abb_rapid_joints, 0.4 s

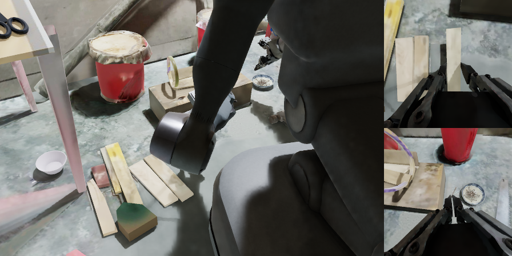R joints -33 67 -18 69 42 -38 6, 616 -87 137, 56 27 -79, 43 -90 0, 4. L joints 92 -63 -12 -105 -62 23 -51, 265 277 67, 38 19 -91, 42 -91 -1, 32. Camera -648 467 921, 75 -16 -64, -21 -98 0
T_ROB_R: MoveAbsJ [-33.3,67.1,-18.4,69.1,41.6,-37.7,6.2], vmax, fine, tool0;
T_ROB_R: g_MoveTo 4.3;
T_ROB_L: MoveAbsJ [91.7,-63.4,-12.0,-105.3,-61.7,22.8,-50.9], vmax, fine, tool0;
T_ROB_L: g_MoveTo 32.2;

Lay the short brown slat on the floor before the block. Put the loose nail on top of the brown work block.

T_ROB_R: MoveAbsJ [-32.3,70.0,-23.0,69.6,46.0,-37.1,12.5], vmax, fine, tool0;
T_ROB_R: g_MoveTo 0.0;
T_ROB_L: MoveAbsJ [83.0,-70.2,-7.2,-99.2,-59.6,24.1,-54.6], vmax, fine, tool0;
T_ROB_L: g_MoveTo 0.0;
